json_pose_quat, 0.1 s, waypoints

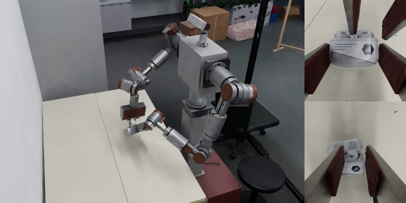R 442 -30 98, 6 -17 -98, -100 -5 -5, 24. L 452 -2 73, 14 -75 -65, -98 -18 1, 53. Camera 827 1413 1290, -28 -78 -56, -94 34 0
{"right": {"position": [0.442, -0.030, 0.098], "rotation": [0.041, 0.719, -0.689, 0.080], "gripper": 0.024}, "left": {"position": [0.452, -0.002, 0.073], "rotation": [0.269, 0.700, -0.579, 0.320], "gripper": 0.053}}

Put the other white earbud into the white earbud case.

{"right": {"position": [0.447, -0.035, 0.106], "rotation": [0.043, 0.718, -0.690, 0.081], "gripper": 0.025}, "left": {"position": [0.450, -0.005, 0.075], "rotation": [0.270, 0.696, -0.584, 0.317], "gripper": 0.013}}
